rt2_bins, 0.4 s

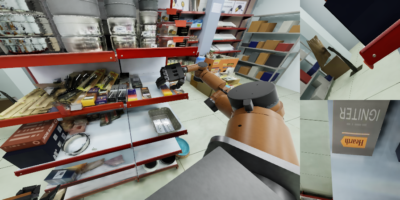R 696 -510 41, 42 -15 -90, -70 -68 -21, 84, tips -95 -66 155, -128 -154 153, -103 -173 151, -38 -90 42, -19 -109 35. L 576 519 -344, 86 33 -38, 31 -94 -10, 151, tips -95 46 167, -183 208 114, -159 232 111, -37 91 42, -19 109 34. Base. Head -28 34. Camera 82 -26 426, 73 -39 -56, -48 -88 0

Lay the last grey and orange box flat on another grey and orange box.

0 130 137 141 128 127 128 114 128 128 128 128 128 128 128 128 128 128 128 128 128 128 128 128 128 128 128 128 128 0 128 128 128 128 128 128 128 128 128 128 128 128 128 128 128 128 128 128 128 128
